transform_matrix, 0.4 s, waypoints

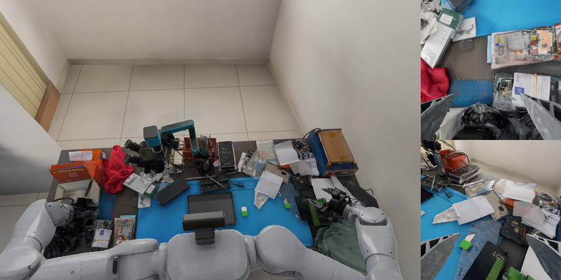R 257 -504 164, 72 40 -58, 50 -87 2, 82. L 258 488 140, 25 -29 -92, -96 3 -27, 83. Camera -127 -9 1244, 56 -4 -83, -8 -100 -1
right matrix: 0.489 0.499 0.715 0.257 0.305 -0.866 0.396 -0.504 0.817 0.024 -0.576 0.164; gripper: 0.082
left matrix: -0.103 -0.963 0.250 0.258 -0.955 0.026 -0.294 0.488 0.277 -0.269 -0.923 0.140; gripper: 0.083

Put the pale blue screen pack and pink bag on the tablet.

left matrix: -0.596 -0.802 0.050 0.269 -0.793 0.577 -0.193 0.455 0.126 -0.155 -0.980 0.113
